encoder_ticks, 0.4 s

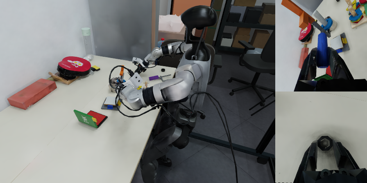R joints -47 -61 53 17 78 32 -2, 380 -231 18, 62 17 -76, 27 -96 1, 28. L joints -65 107 -87 3 -28 -51 -16, 295 193 192, 59 -72 -38, -59 -6 -81, 20. Camera -16 792 627, 28 -77 -57, -94 -35 0
1515,1354,2650,2241,2930,2417,2024,28,1311,3267,1059,2078,1729,1468,1867,20

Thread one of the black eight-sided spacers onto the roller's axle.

1492,1316,2634,2200,2967,2463,2012,7,1311,3267,1059,2078,1729,1468,1867,8
